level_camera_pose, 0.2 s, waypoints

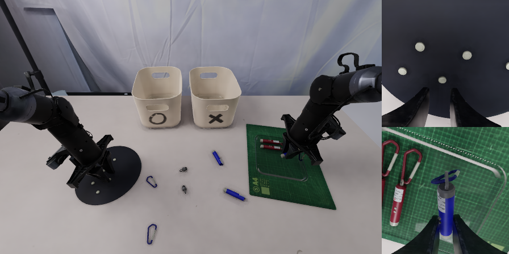R 290 424 350, -3 100 6, 13 7 -99, 12. L -240 457 297, 26 96 -6, 21 1 98, 22. Camera 493, 0 68 74, 100 0 0
R572606337497600506513507401012 L440614324526596494521501598022

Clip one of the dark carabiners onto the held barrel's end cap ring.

R577604343491599505490504401000 L440614324526596493522501598021
